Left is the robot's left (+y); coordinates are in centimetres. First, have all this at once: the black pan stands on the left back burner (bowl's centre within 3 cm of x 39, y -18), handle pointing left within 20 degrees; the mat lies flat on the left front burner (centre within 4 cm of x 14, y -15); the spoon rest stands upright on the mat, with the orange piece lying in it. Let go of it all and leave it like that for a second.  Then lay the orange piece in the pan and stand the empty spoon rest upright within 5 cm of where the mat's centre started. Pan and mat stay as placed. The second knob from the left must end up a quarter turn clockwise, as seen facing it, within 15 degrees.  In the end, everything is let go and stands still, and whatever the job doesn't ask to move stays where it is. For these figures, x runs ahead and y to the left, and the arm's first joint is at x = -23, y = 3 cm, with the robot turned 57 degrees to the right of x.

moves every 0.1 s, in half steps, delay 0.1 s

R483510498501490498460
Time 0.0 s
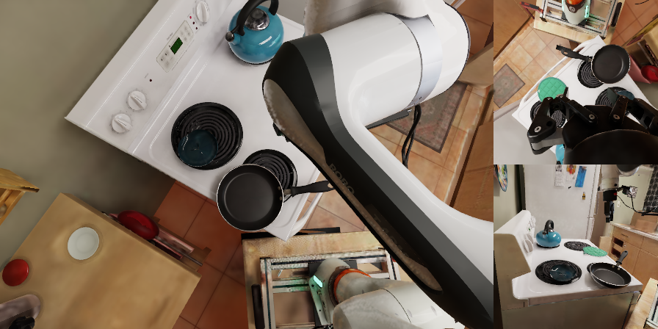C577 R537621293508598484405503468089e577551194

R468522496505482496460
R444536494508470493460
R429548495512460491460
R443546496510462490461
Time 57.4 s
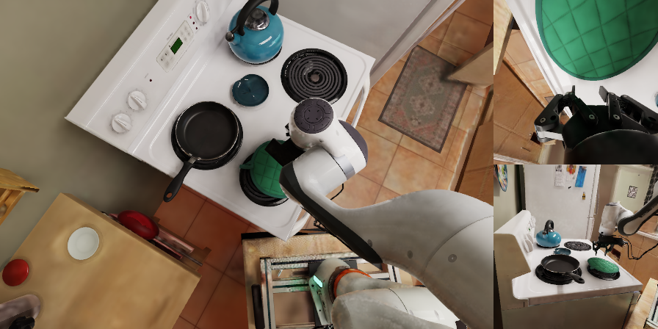C577 R552680306521597516430503571060e574552204

R465530476507508504500
R449516468507506504500
R442508461507504504500
R446504461507504504500
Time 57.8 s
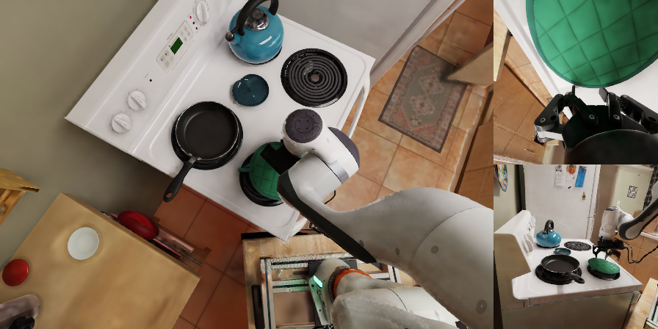C577 R549685302521596516432503573060e573552205

R452500462507504504500
R470498472505504503500
R481496480505504503500
R494482490505506503500
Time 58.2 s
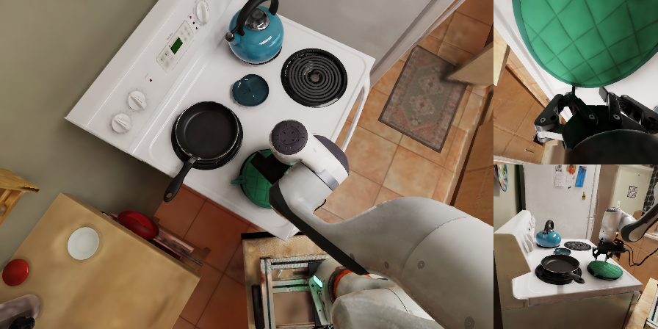C577 R543686298521596517431503573060e572552204

R500470496505506503500
R500450496505506503500
R499432493
R496430491
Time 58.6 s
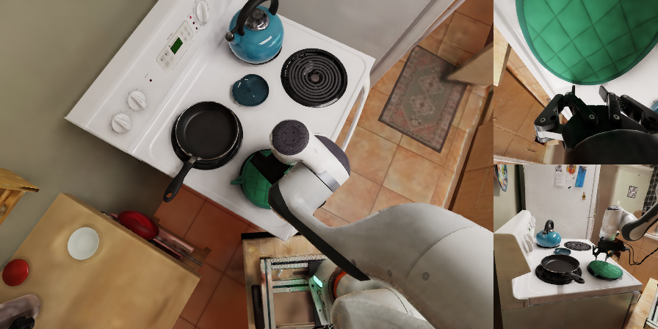C577 R543682298521596518433501574060e573552201

R492432489
R493452492
R495472493
R496486495
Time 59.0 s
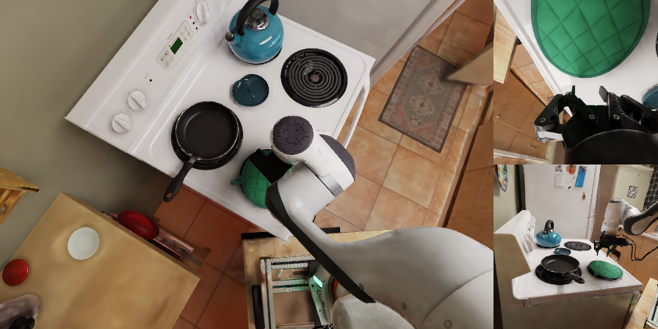C577 R542674298522596519433500574060e573552194

R497494496
R497496496
R495496497
R495496497
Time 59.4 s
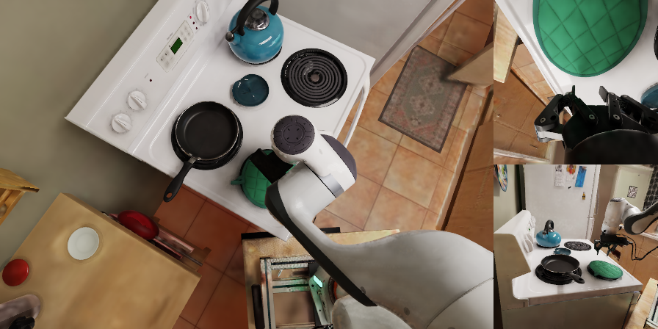C577 R542674297521596519433500574060e574552193

R496496498
R498496499
hold
hold
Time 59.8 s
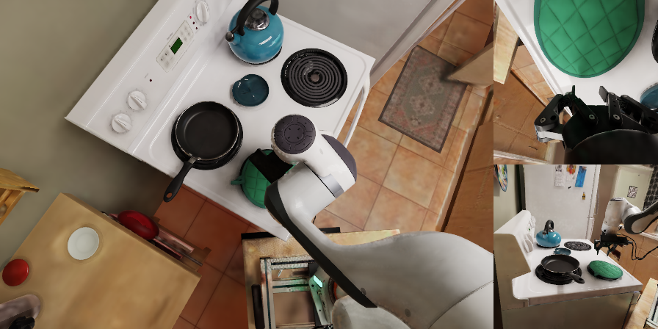C577 R542673297521596519433500574060e574552192

hold
hold
hold
R493500526501494507464
R483498552501486514464
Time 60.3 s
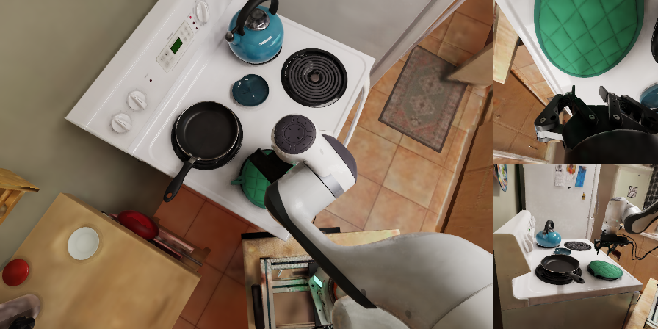C577 R542673297521596519433500574058e574552192

R473496579504482523468
R464500599506480526479
R459508608505478528490
R465514584504484523500
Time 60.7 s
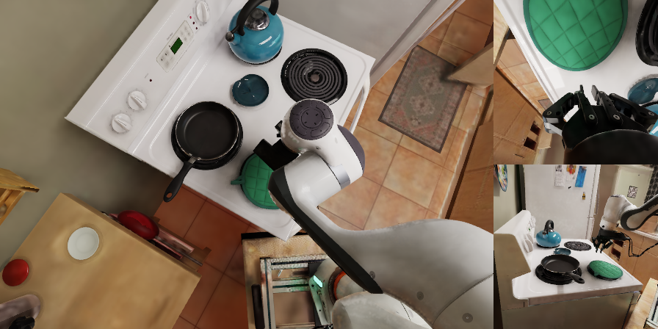C577 R540670306510597522427492568025e575552196

R464516585504484523500
R461514592503482524500
R457510604505480528500
R467510589505484521500
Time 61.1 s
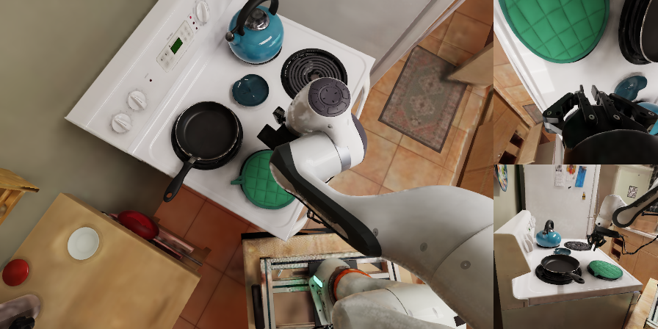C577 R536669316496597523423483561025e575552204

R469514595505484521500
R465514597504484523500
R464512603504484525500
R470514591505488521500
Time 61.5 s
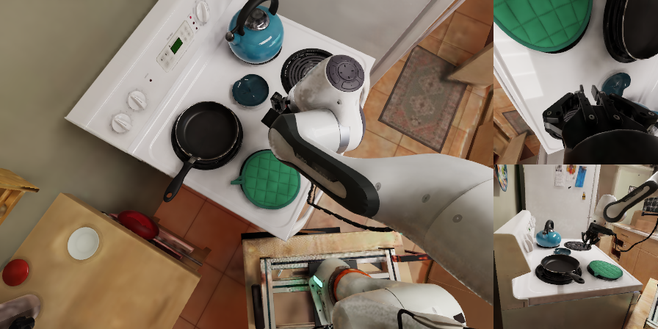C577 R532668327483596522420473554025e575553213

R476522585505490516500
R481526576504492514500
R483526568502492513500
R489526562500494512500
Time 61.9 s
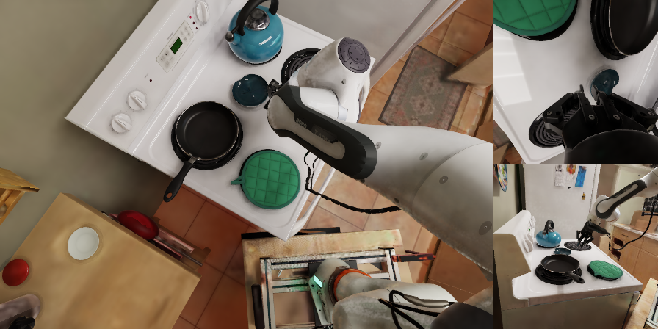C577 R527669337472594522420465548025e574556221

R495524554500496509500
R499524543499498506500
R501524535499498506500
R501524530499498506500
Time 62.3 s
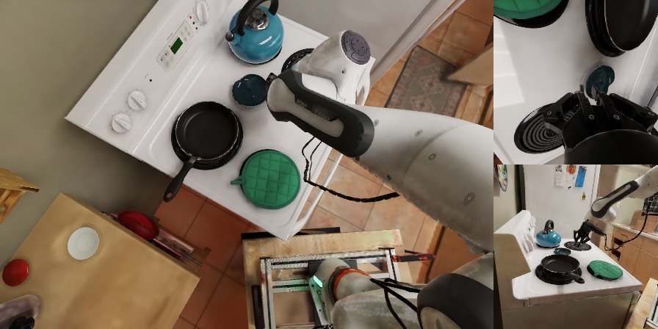C577 R526670342467592522420461545025e573558227

R500526530497498505500
R500526530497498505500
R501526528
R502524522
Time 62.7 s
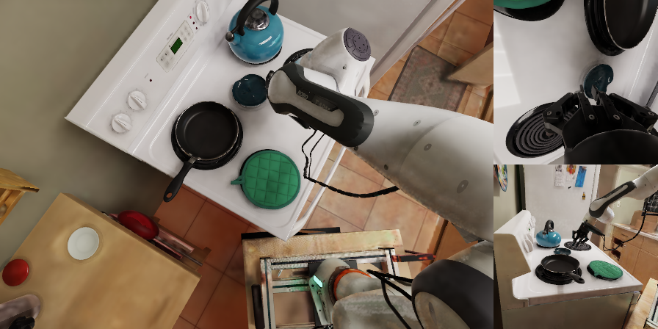C577 R525671345464591521420459543025e573559229

R502522517
R504518514
R503516511
R503516511
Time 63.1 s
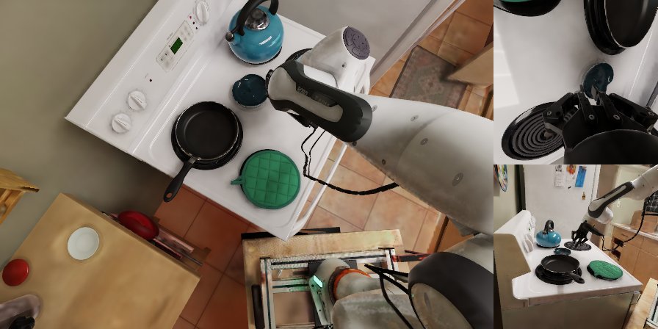C577 R525671346464591521420458543025e573560231

R506518510
R504516509
R504512509
R502506505
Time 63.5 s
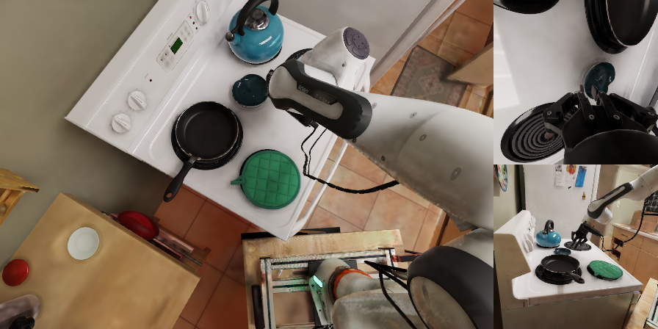C577 R525673347463591520420458544025e573560232

hold
hold
hold
hold
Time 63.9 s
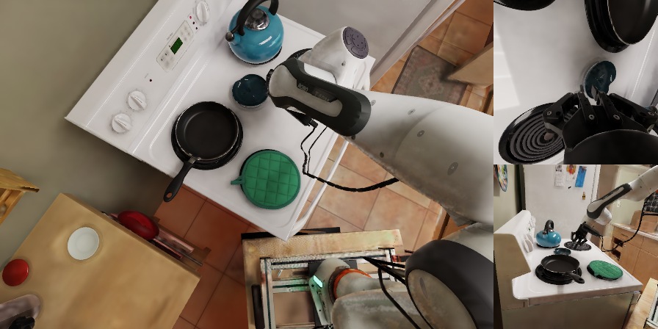C577 R525674348463591520421458544025e573561234

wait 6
R495514502
R489526503
R487532507
R484538509
R483538514
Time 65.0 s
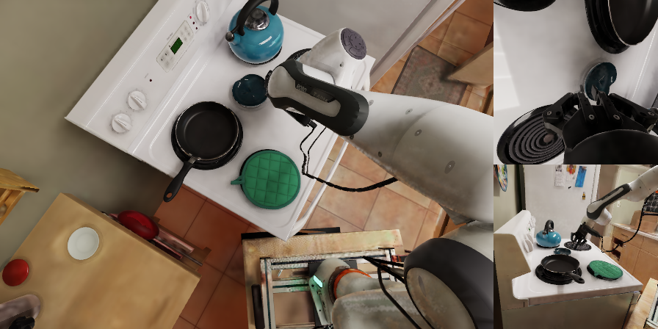C577 R524675347463591519420458544025e573561234

R484534516
R484530516
R486524517
R485524519
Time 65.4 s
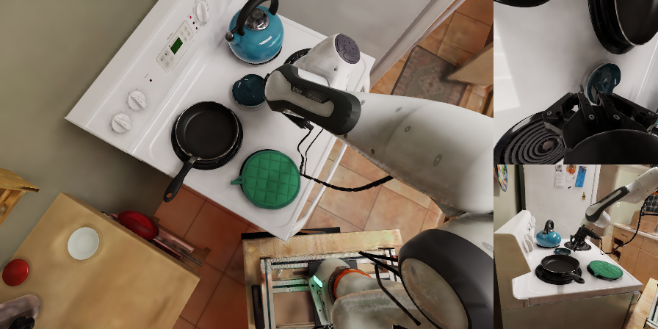C577 R523679347463591519420459544025e573563237

R483524518
R483524518
R486520517
R489514517
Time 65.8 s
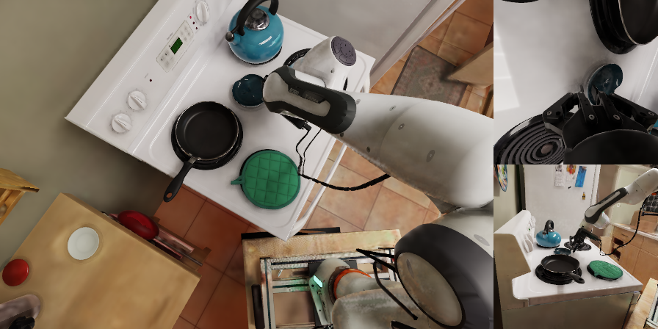C577 R522681348463591519420459544025e572563238

R490510515
R490508515
R491508511
R495508509
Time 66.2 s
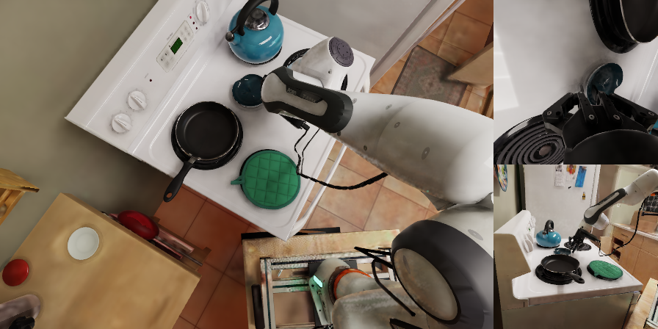C577 R522682349463591520420458544025e572564239

R499506506
hold
hold
hold
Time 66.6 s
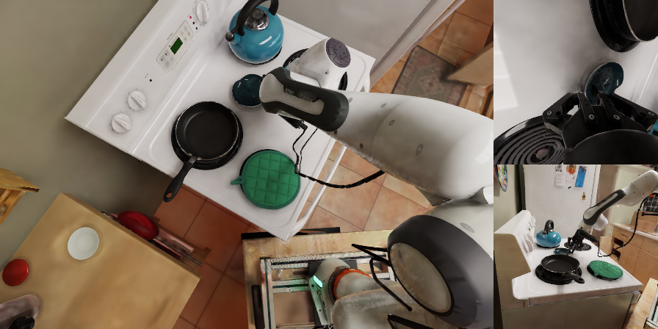C577 R521683350463591520421458544025e572565240

R504498497
R504498497
R502498496
R502498496
R500498496
R500498496
R500498496
R500498496499500502475
R502498496499500502475
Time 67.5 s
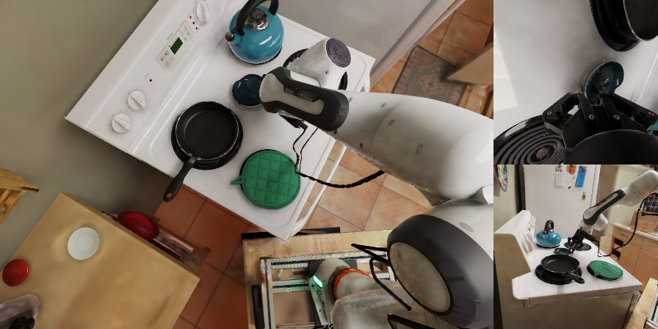C577 R521683350464591520421458544023e571565240

R502498496499500502478
R502498496500500500489
R502498496500500500493
R502498496500500500493
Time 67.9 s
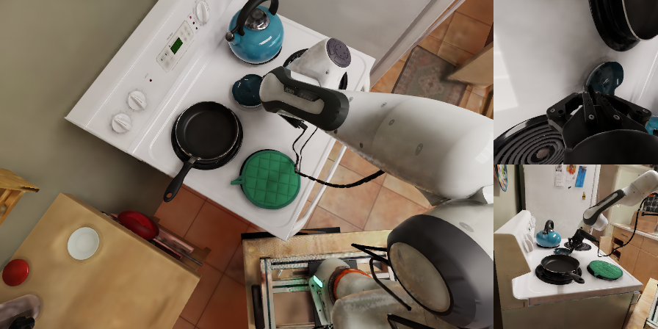C577 R521683350463591520421458545007e571565240

R502498496500500500493
R502498496
R502498496
R502498496
R502498496
R502476496
R502456496
R512430475500492500493
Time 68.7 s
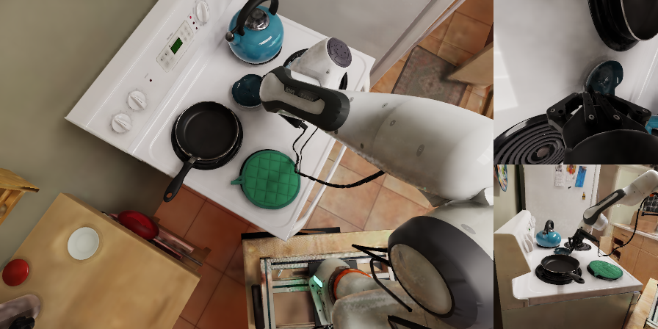C577 R521682350463591521421458544007e572564239

R523410453498484499493
R537426429498474499493
R546452411498468499493
R551478403500464500493
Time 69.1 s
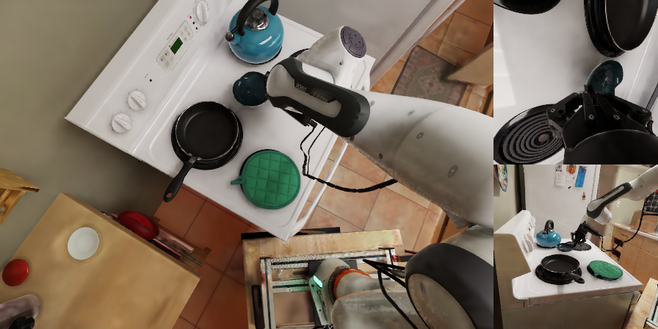C577 R523672345461591518418458538007e573560232

R538494423500472500493
R533498424500472500493
R528496420500468500493
R529494411500464500493
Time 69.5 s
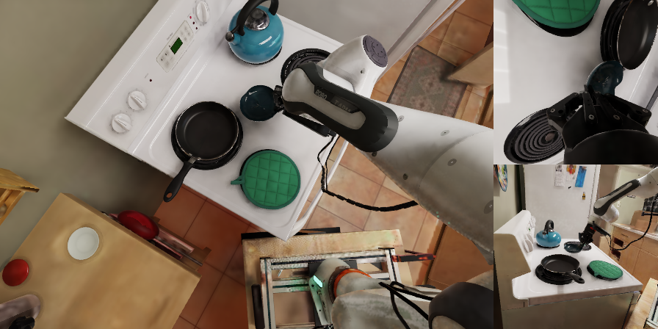C577 R530671333460591512413458526007e575556223

R524490431500474500493
R522488427502472501493
R520486422502470501493
R520488410502466501493
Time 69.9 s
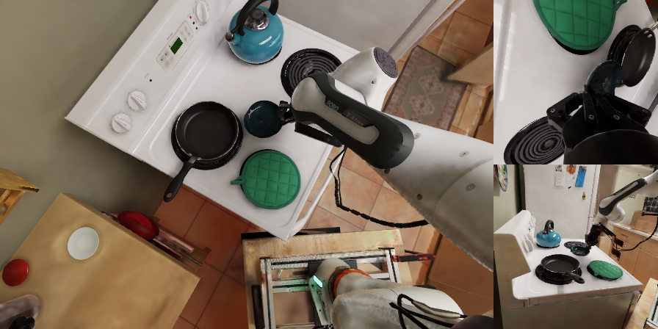C577 R533671321459591505410458513007e576554216

R518488430502474501493
R514486428502472501493
R511486422502470501493
R511488410502466501493
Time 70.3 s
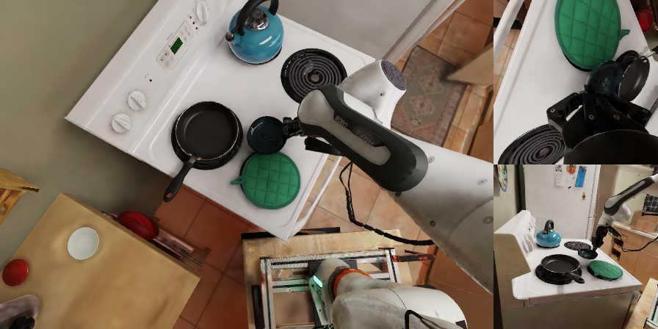C577 R535672309458591499409458500007e577552208

R508488431502474501493
R507486429502478501493
R507486424502480501493
R504486434504484502493
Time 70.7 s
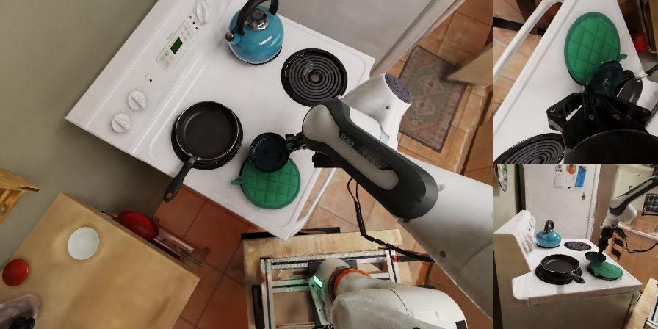C577 R537672298459591493410458489007e577552200

R504486431504488502493
R503486433504492502493
R501486439
R500496454
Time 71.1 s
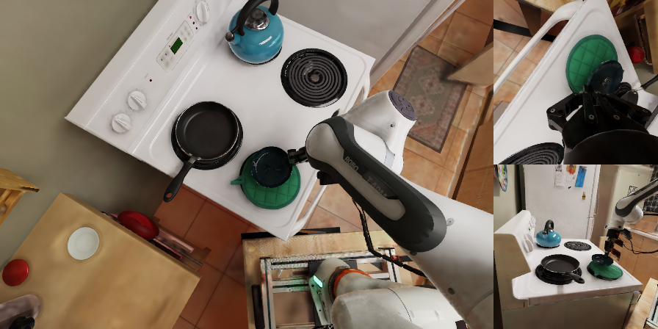C577 R538672287459591491410458485007e577552191

R499504470
R497510480
R498512492
R496506503
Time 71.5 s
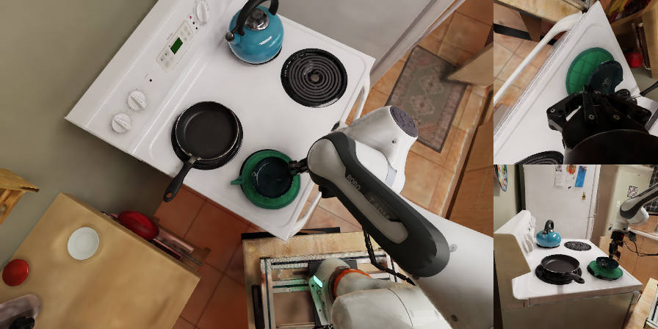C577 R538674280459591490411458484007e578552186

R496506511506500501493
R496508516507500499493
R495510518507500499493
R495514518507498499493
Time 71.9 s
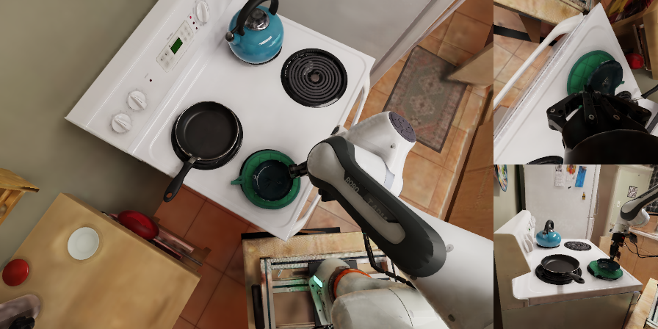C577 R539676279458590490411457485007e578552186

R494510519
R493506521
R493502521
R492502523
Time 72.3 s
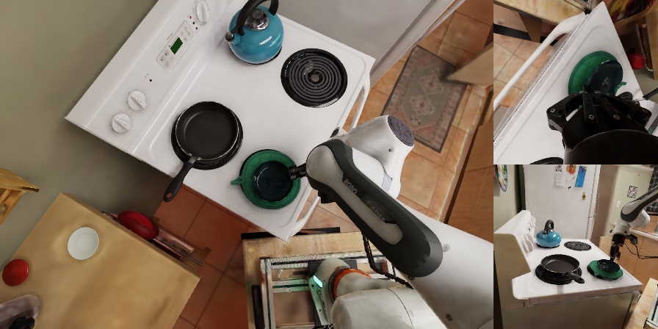C577 R539678279459591491411458484007e578552186

R492500518
R493498517
R495496513
R497496510
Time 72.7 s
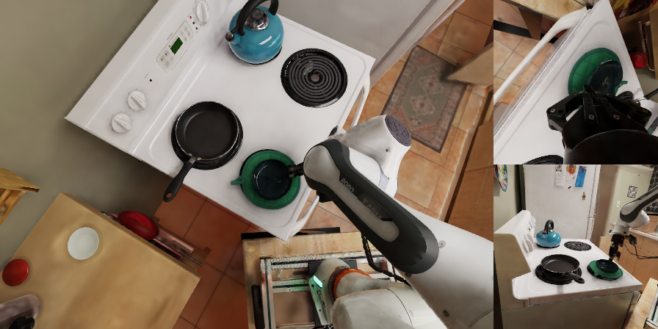C577 R538678280459591492411458483007e578552187

R499498506
hold
hold
hold
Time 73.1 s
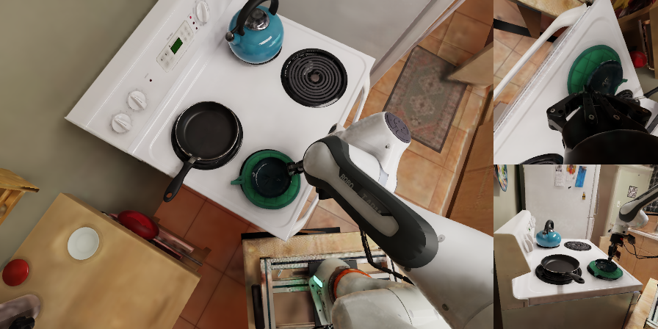C577 R538678282459591493411458483007e578552189

hold
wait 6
R502496496498500499514
R502494496498500499513
R513470498498500499513
